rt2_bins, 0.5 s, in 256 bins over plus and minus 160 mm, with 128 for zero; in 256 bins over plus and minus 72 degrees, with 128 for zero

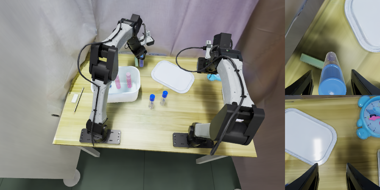R 312 -260 196, 48 -2 -88, -5 -100 0, 41. L 463 53 104, 16 -29 -94, -84 -54 2, 53. Camera -187 26 833, 47 1 -88, 4 -100 2

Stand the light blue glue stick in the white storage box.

0 128 128 128 128 128 128 148 127 129 140 128 127 131 212
